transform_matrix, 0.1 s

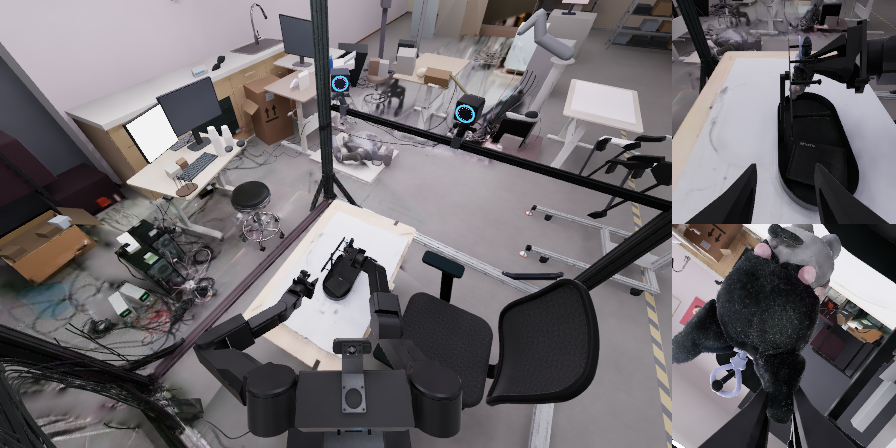R 683 -1 166, 71 66 -27, -66 47 -59, 14. L 506 155 210, 82 -46 -34, -49 -87 0, 40. Camera -102 25 1276, 66 2 -75, 0 -100 -2
right matrix: 0.260 -0.660 0.705 0.683 -0.589 0.470 0.657 -0.001 -0.765 -0.587 -0.266 0.166; gripper: 0.014
left matrix: 0.300 -0.489 0.819 0.506 -0.167 -0.872 -0.460 0.155 0.939 0.002 -0.343 0.210; gripper: 0.040

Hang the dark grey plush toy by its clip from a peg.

right matrix: 0.262 -0.660 0.704 0.684 -0.593 0.466 0.657 0.000 -0.761 -0.590 -0.269 0.165; gripper: 0.000
left matrix: 0.300 -0.489 0.819 0.506 -0.167 -0.872 -0.460 0.155 0.939 0.002 -0.343 0.209; gripper: 0.039
